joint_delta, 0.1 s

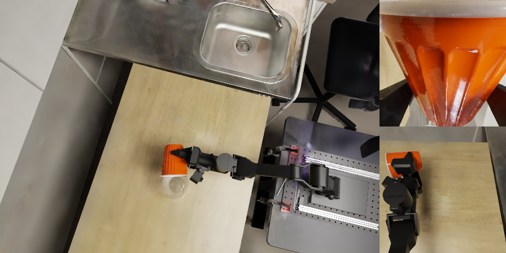R joints 4 124 90 33 3 -91, 642 33 185, 100 1 -1, 1 1 100, 77. Camera 560 159 1186, 5 -23 -97, -97 -23 0

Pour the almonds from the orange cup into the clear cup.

R507499496516508446499
